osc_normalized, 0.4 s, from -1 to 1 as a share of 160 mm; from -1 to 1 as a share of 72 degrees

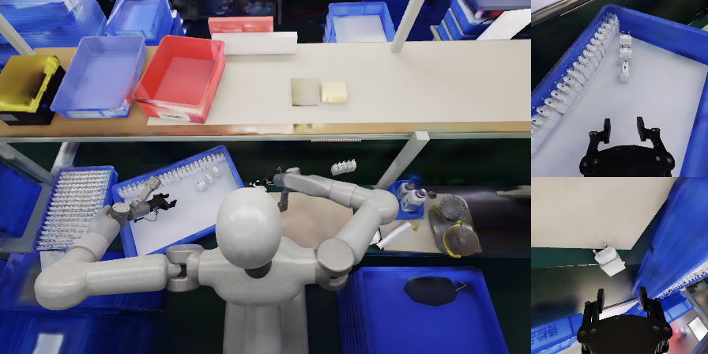R 462 2 82, 34 54 -77, -46 81 37, 55. L 345 416 154, 57 -41 -71, -58 -81 0, 42. Camera -155 -43 1313, 46 2 -89, 0 -100 -2

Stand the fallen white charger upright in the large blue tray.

[-0.030, -0.015, -0.158, -0.190, -0.147, 0.169, -0.57, 0.000, 0.000, 0.000, 0.000, 0.000, 0.000, -0.19]
